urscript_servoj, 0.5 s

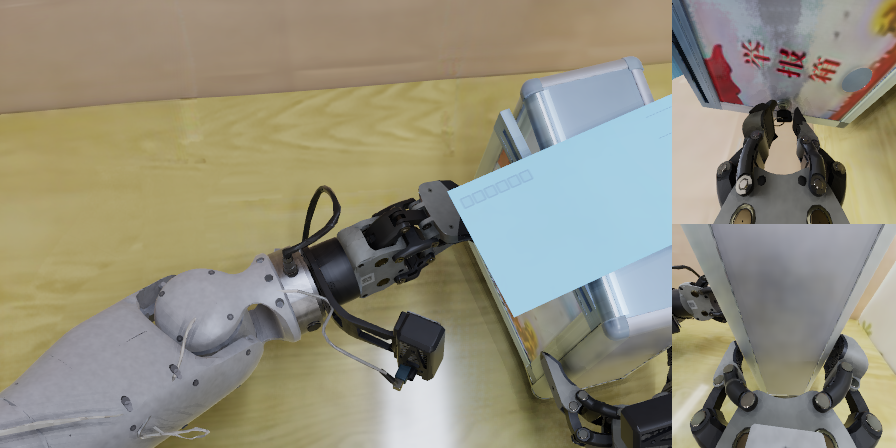R joints -116 -71 89 -107 -77 -6 -19, 383 -240 141, 97 23 0, 23 -97 0, 116. L joints 32 -79 1 -51 106 29 25, 489 -121 145, 38 -92 0, -19 -8 -98, 21. Camera 190 2 1023, 32 -1 -95, -3 -100 0
servoj([-2.0256, -1.2345, 1.5541, -1.8632, -1.3411, -0.1079, -0.3356]) # right
rq_move(10) # right
servoj([0.5659, -1.3755, 0.0231, -0.8893, 1.8541, 0.5020, 0.4445]) # left
rq_move(212) # left

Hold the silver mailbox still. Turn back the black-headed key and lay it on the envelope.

rq_move(38) # right
servoj([0.5397, -1.4756, 0.0068, -0.6950, 1.8109, 0.4747, 0.6378]) # left
rq_move(255) # left
